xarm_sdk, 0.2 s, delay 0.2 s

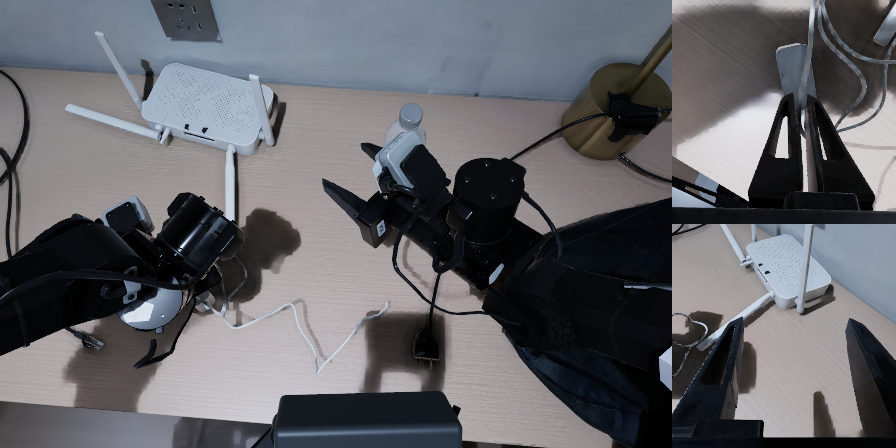R 398 -16 210, 68 69 -26, 71 -70 1, 60. L 298 202 108, 32 19 -93, 51 -86 0, 4. Camera 141 6 687, 37 -1 -93, -2 -100 0
right.set_servo_cartesian([398.0, -15.5, 210.5, 178.4, -75.2, 46.8])
right.set_gripper_position(473)
left.set_servo_cartesian([297.9, 202.4, 108.0, 179.9, -21.9, 30.8])
left.set_gripper_position(34)

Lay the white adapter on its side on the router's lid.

right.set_servo_cartesian([398.1, -15.7, 210.5, 178.4, -75.2, 46.7])
right.set_gripper_position(474)
left.set_servo_cartesian([338.3, 172.2, 103.9, 176.3, -21.3, 22.0])
left.set_gripper_position(0)
